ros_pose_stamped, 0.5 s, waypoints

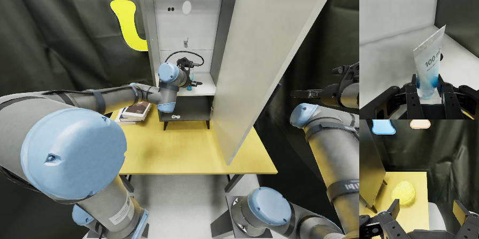R 375 -541 434, 85 1 -52, 0 -100 -1, 88. L 589 -60 361, 74 -35 -57, -42 -91 1, 35. Camera -114 -1 759, 71 0 -71, 0 -100 0
right_pose: {position: {x: 0.3747, y: -0.5411, z: 0.4343}, orientation: {x: -0.872, y: 0.001, z: -0.490, w: 0.004}}
right_gripper: {position: 0.0876}
left_pose: {position: {x: 0.5891, y: -0.0603, z: 0.3611}, orientation: {x: 0.866, y: -0.191, z: 0.450, w: 0.102}}
left_gripper: {position: 0.0349}

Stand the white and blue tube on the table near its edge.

left_pose: {position: {x: 0.5411, y: -0.0386, z: 0.3817}, orientation: {x: 0.867, y: -0.192, z: 0.449, w: 0.098}}
left_gripper: {position: 0.0001}
